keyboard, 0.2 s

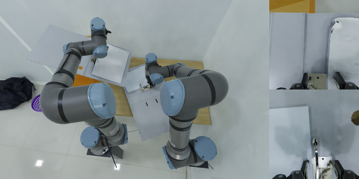R 57 954 610, 0 100 0, 32 0 -95, 51. L -317 697 749, -32 89 32, 92 37 -11, 51. Camera 1004, -6 86 51, 100 7 0

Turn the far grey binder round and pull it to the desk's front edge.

R> d5 s9 e5 x41 L> x40
